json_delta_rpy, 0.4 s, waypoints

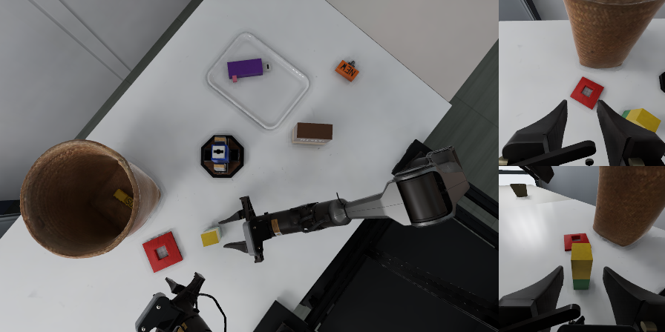R 308 168 95, 56 74 -38, 80 -60 0, 56. L 341 340 192, 67 11 -74, 6 -99 -9, 42. Camera 335 44 938, 5 -6 -100, -77 -64 0

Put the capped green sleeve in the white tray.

{"right": {"position": {"x": -0.2, "y": 0.6, "z": 0.0}, "rotation": {"roll": 0.1, "pitch": 0.1, "yaw": 0.0}}, "left": {"position": {"x": -18.3, "y": -16.9, "z": -18.9}, "rotation": {"roll": -4.8, "pitch": 7.1, "yaw": -1.2}}}
